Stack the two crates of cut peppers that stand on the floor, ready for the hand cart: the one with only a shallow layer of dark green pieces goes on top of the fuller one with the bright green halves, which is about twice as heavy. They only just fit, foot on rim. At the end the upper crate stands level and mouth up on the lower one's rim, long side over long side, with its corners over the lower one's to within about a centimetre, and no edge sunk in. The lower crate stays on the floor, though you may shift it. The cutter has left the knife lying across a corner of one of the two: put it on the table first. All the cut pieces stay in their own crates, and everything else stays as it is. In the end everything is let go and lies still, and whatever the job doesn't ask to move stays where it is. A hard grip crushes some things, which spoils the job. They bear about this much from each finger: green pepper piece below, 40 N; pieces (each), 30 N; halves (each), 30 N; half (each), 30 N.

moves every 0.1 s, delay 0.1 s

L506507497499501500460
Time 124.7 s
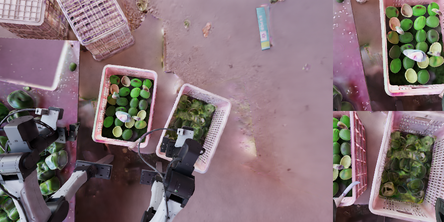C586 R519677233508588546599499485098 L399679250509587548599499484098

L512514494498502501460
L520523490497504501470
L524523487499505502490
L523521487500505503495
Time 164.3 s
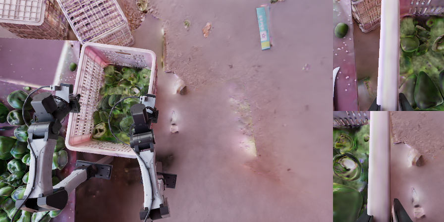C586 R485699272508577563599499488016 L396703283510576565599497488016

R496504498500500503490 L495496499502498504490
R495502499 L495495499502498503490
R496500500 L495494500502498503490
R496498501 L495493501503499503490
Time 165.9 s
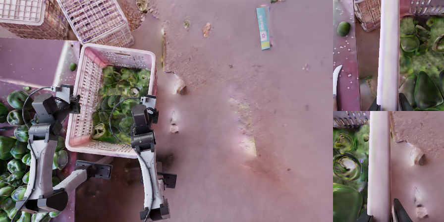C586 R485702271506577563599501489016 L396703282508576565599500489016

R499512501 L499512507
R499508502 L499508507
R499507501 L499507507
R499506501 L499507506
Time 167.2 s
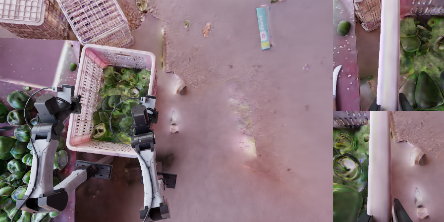C586 R484704271507577564599501488016 L395705282507575565599500489016

R500505500 L500503505
R500505500499501501540 L500503505501501501540
R500505500499501501540 L500503505501501501540
R501509496496501501532 L501506501498500498532
R504534484485501498500 L503526485487499493500
R505547480479500496500 L504535479482499492500
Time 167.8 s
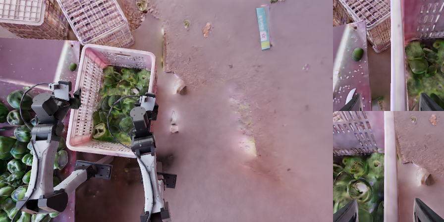C586 R483692277504563577599508489057 L394696290503563578599510487056

R505547479479500496500 L505536478482499492500
R505545479479500495500 L506536478482499492500
R506538477481500496500 L506535478482499493500
R506530477484500496500 L505533479483500494500
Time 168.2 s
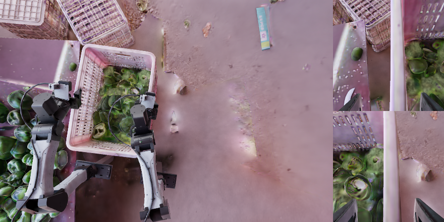C586 R483698277504568573599506488057 L394698290504564577599508488056

R505522479487500497500 L504528480485500495500
R504508475489500497500 L502511475488500497500
R503494471491500498500 L500496470490500498500
R501477463494500498500 L497479462493500499500
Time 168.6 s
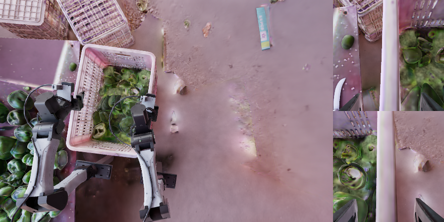C586 R484703273506575566599503488057 L396704285507573568599503487056

R498459457 L496460456497500500500
R498448456 L497451454
R501448458 L498454454
R506467469500503498500 L500474464497502501500
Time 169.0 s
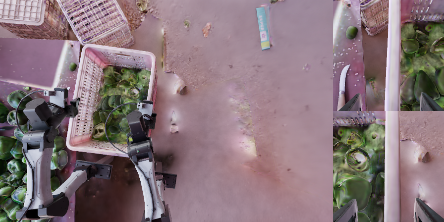C586 R481694264503576565599505490057 L394693277506572569599501490056

R508483479498503497500 L501490475495502502500
R508492487498503497500 L502499483495503502500
R507492490499503497500 L502499487497503502500
R507490493501502497500 L501496490498503502500
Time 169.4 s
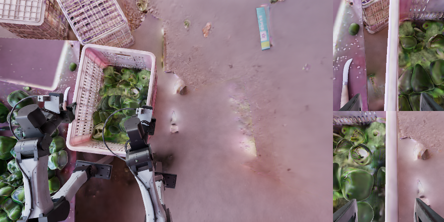C586 R481690259503577563599505489057 L393690272507573568600500490056

R506489494501502497500 L501495490499502503500
R505488495502502498500 L500494492499502502500
R504489496 L500493494
R503493497 L499494497
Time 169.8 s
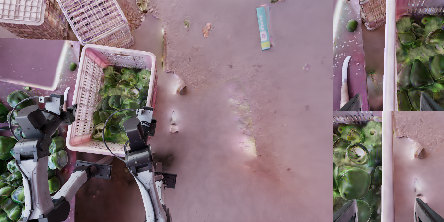C586 R482689258506577563599503488057 L394690270507575566599501488056

R501497499 L499497498
hold
hold
hold
